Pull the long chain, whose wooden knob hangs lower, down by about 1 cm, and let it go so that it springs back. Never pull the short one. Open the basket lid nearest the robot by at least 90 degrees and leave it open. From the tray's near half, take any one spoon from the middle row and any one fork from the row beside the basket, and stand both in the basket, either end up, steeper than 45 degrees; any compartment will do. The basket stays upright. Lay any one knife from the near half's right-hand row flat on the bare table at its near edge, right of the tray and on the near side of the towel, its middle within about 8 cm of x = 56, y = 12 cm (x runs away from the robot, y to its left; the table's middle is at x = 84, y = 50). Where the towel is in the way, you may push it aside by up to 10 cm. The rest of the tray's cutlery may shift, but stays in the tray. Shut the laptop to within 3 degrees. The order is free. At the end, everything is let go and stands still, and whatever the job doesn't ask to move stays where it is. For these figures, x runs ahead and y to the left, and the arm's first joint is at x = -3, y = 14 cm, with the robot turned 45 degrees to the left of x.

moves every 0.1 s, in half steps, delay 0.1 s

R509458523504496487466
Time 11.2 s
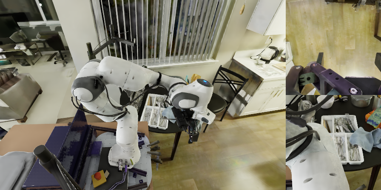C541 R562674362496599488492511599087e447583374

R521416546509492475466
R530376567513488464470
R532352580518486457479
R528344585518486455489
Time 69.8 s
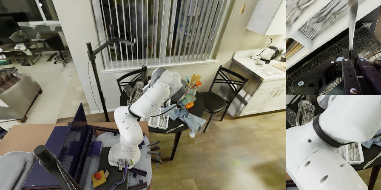C541 R513756511460589522426483435009e539619413

R435448481535450519491
R433446481535450519491
R433444481535450521491
R431444481535450521491
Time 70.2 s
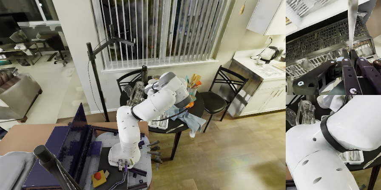C541 R507751511448581526442489419009e547624405

R431442483535448521491
R445454485528460514491
R462464487519474509491
R474474488511482505491
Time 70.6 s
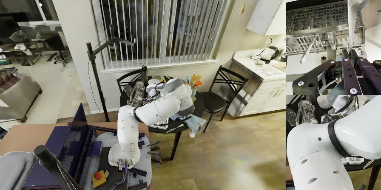C541 R500746510437573527458497409009e552630398

R478478487506486503491
R480478487504486501491
R482478486504488501491
R488482486504490499491
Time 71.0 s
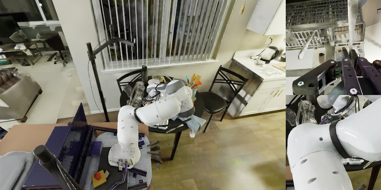C541 R499745510435571526461499408009e553632397

R492488487502494500491
R496496486
R496500488
R499502492
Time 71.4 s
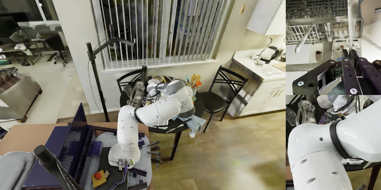C541 R498743509433570525464500407009e554632396

R499500496
hold
hold
hold
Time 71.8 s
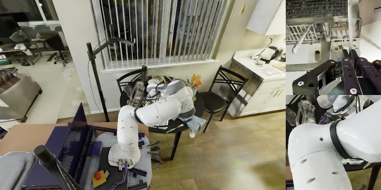C541 R497743509433570525465500406009e554632396

hold
hold
hold
hold
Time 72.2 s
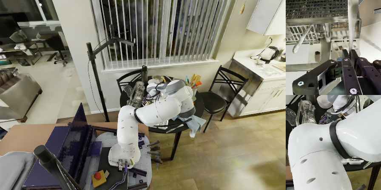C541 R497743508433570525465500406009e554631396

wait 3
R471498510506496513491
R442492518514488524491
R413488526521482535491
R398486535525478545491
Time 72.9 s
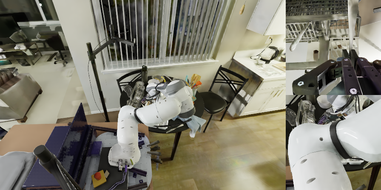C541 R494742508431568524468501405009e554633396

R395492541525482545491
R398498547522484543491
R423500541517490534491
R443528538512494525491
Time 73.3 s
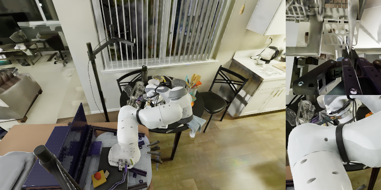C541 R481741510421557522476504403009e557644397

R462552534508498517491
R479556525506498513491
R491576521503500510491
R497588519503500510491e487564534
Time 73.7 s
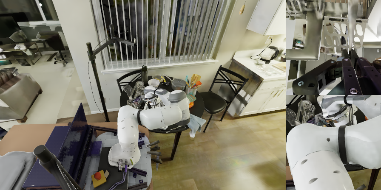C541 R474747513416550522478506403009e556654401

R501584518505500507491e485558534
R499582518505500507491
R497572519505500507491
R497564519503500508491
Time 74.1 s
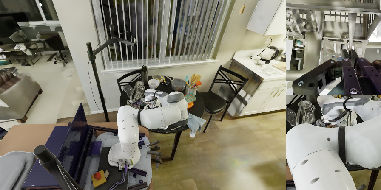C541 R475758513416549522478506403009e555660404

R496556517503500508491e484538531
R494550513503500508491e484528531
R493542511503500506491
R493536509503498506491
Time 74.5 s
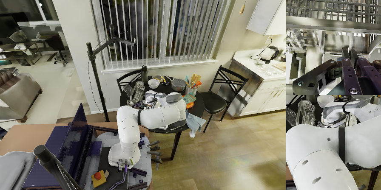C541 R476764514416549523477506403009e554663407

R493532509
R493532509503500506491
R493534507503500506491e485516524
R491534505501500508491e486514526
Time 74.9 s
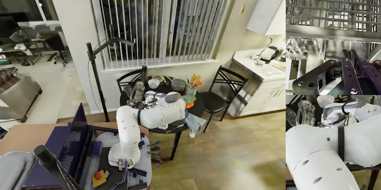C541 R476767515416549523478507403009e553664409

R491528505501500506491
R493522505
R493516505
R494514503
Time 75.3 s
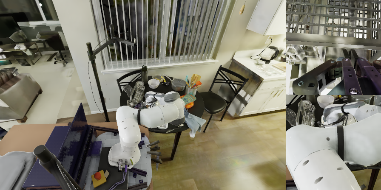C541 R476769515415548523477506403009e552664410

R494512503
R494512501
R494512501
R496508501
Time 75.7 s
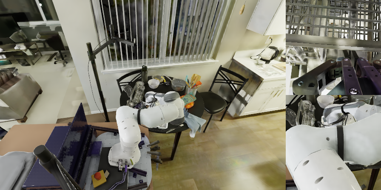C541 R476770515415548524477507403009e552664411

R496504501
hold
hold
hold
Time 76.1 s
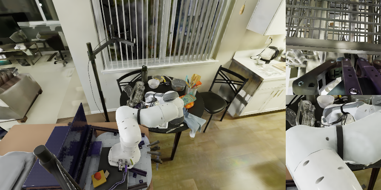C541 R475771516415547523478506403009e551664412

hold
hold
hold
R500498500502500502516
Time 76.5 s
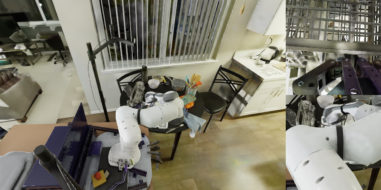C541 R475771515415547523478506403009e551665412

R502498500502500502516
R502498500502500500515
R502496500500500500507
R502496500
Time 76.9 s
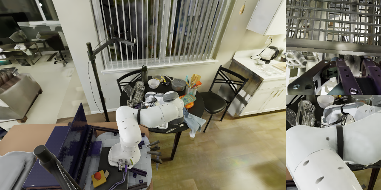C541 R475771516415547523478507403025e551665412

R502496500
R500496500
hold
hold
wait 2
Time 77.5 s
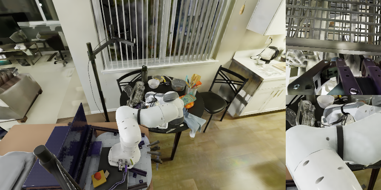C541 R475771516415547523478507403025e551665412

R537472487
R574444478
R595438469495506497500
R599442460490512489500
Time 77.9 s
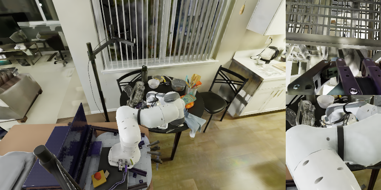C541 R480768516414545524477507403025e553663409

R571462460479522483500
R541478462473528478500
R520492471468534474500
R514500472466538471500
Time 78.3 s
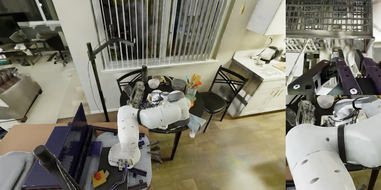C541 R492762513419551530466503406025e556654402

R518506469463540469500
R528512466463540467500
R531512465461540465500
R536512467461540465500
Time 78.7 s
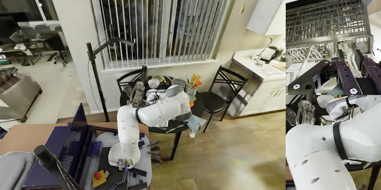C541 R493762511431562536449493414025e554644404

R538510468463542465500
R540506470462542463500
R540504470464542463500
R542502472464542463500
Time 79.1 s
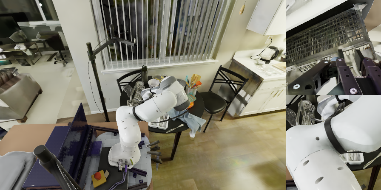C541 R496764508446576537432486428025e547632411

R543498474467542464500
R545496475467544464500
R543492478469544464500
R544490480469544464500
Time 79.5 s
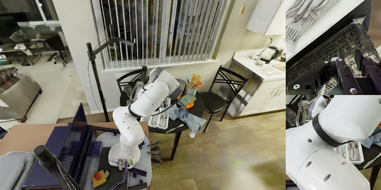C541 R499767505463588531418485445025e533620422

R540488484471544464500
R538484487473544463500
R533482489473546465500
R529484492475546469500
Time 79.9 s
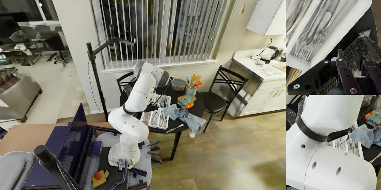C541 R503769501482596520407490464025e511612432

R529494488474546475500
R530506486473548484500
R526522482474546489500
R524530484479542493500
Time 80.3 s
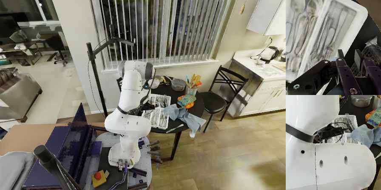C541 R505770497496600507401497485025e490610438

R519538491483538494500
R514532500489526495500
R511528505491522495500
R507524507493520495500
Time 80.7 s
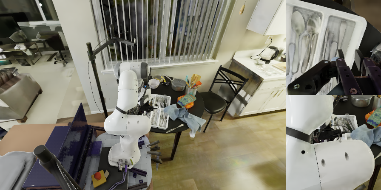C541 R507774493497600497400497501025e484613441

R507520507493518495500
R505520507494518497500
R505520507494518497500
R505520509494518497500
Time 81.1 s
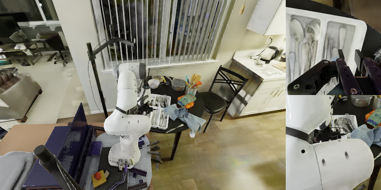C541 R506777492497600493400498508025e482615442

R507518509495516495500
R508514511497512494500
R506508513499508496500
R506504515501506496500
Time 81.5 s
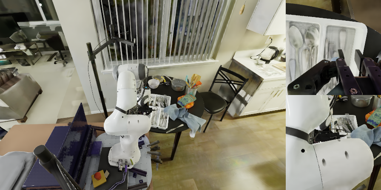C541 R506780491497599489401499513025e481617444

R506500517501506496500
R508500515501506496500
R506500515501506496500
R506500513
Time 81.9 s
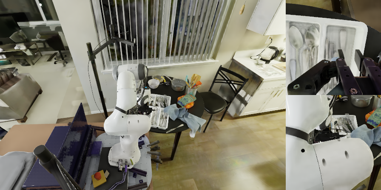C541 R507780491497599489401499515025e480618444

R503502508
R503502504
hold
hold
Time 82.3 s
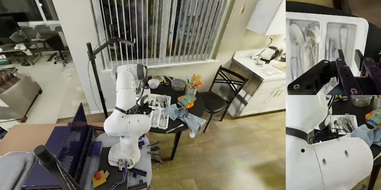C541 R507780493499599490401500516025e479619444

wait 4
R498528498
R495558497500498502500
R495570497
R496580501
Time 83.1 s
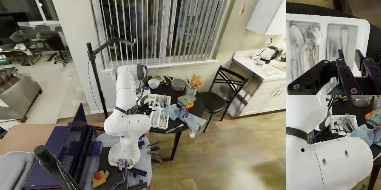C541 R507783492499599488401501517025e479621446

R501576508
R504566512506496501500
R504556514506496501500
R504546514506496501500
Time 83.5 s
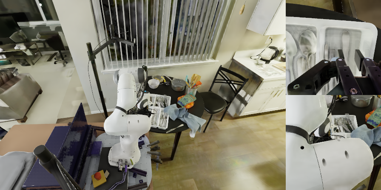C541 R506793490499599487401501517025e480629449

R502536514506496501500
R502530514506496501500
R500526512506496501500
R500526512506498501500
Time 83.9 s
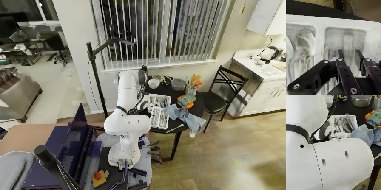C541 R507798491499599487401501516025e480634451

R499526510506498503500
R501524510506498503500
R501518510506498503500
R501512510506496501500
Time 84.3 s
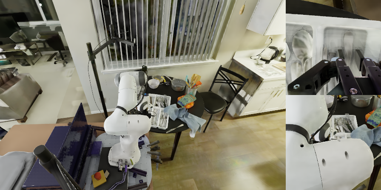C541 R507801491499599487401501517025e481636451

R501506510506496501500
R499504510506496501500
R499504508506496501500
R499504508506496501500
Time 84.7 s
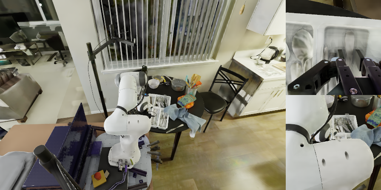C541 R507801491499599488401501516025e481637451

R499504506
hold
hold
hold
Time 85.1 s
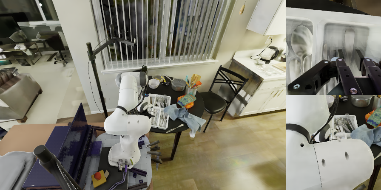C541 R507802492499599490401500515025e482637451

R499502496
R499502496
R499502496
R499502496
R499500496
R499500496498500500475
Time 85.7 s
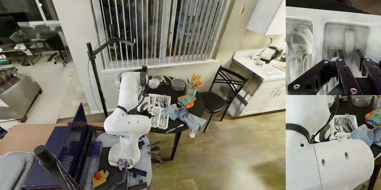C541 R507802493499600490401500515025e483637451

R499500496498500500475
R497500494498500500478
R495500495498500500487
R495500495498500500488
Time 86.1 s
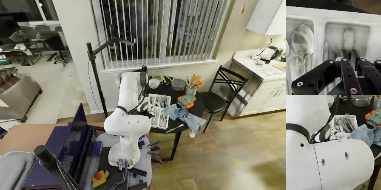C541 R507802493499600491401500515012e483636451

R495500495498500500488
R495500495
R495500495
R495500495
R495500495
R493478495
R491454495
R491410495
R497366496
R514328496
R515352494
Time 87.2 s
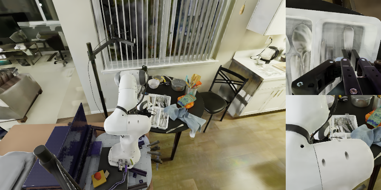C541 R506795493498600490401500514012e481631450

R524346486
R520374485493512505490
R518392487487522510490
R512412496484534514490
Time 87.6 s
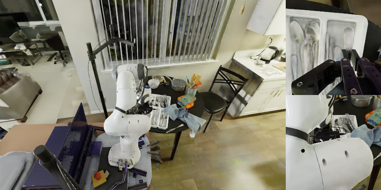C541 R507777494496599489402497517012e480617443

R507428505482542517490
R504440516480546519490e540480484
R505448523481548521490e547492491
R506450529481550523490
